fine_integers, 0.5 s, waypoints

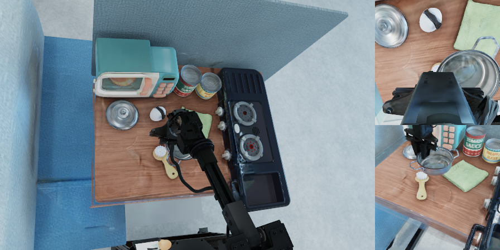R 318 64 93, 2 -1 -100, -11 -99 1, 10. Camera 137 253 752, 30 -34 -89, -7 -94 33
31845,6430,9297,31277,-1676,296,992

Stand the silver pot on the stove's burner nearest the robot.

31799,-12550,10747,31140,-2003,379,0
